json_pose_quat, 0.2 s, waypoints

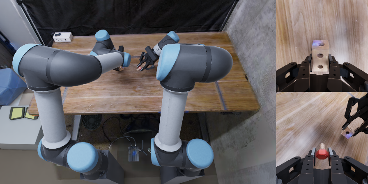R 580 -18 95, -14 67 -73, 79 51 33, 23. L 621 144 56, 3 -18 -98, -99 10 -4, 28. Camera -145 -2 947, 53 1 -85, -3 -100 -3
{"right": {"position": [0.580, -0.018, 0.095], "rotation": [0.220, -0.394, -0.842, -0.297], "gripper": 0.023}, "left": {"position": [0.621, 0.144, 0.056], "rotation": [0.050, 0.668, -0.739, 0.074], "gripper": 0.028}}

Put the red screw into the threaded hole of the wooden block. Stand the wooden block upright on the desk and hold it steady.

{"right": {"position": [0.572, 0.042, 0.155], "rotation": [0.033, 0.039, -0.942, -0.331], "gripper": 0.000}, "left": {"position": [0.561, 0.142, 0.068], "rotation": [0.359, 0.605, -0.607, 0.369], "gripper": 0.000}}
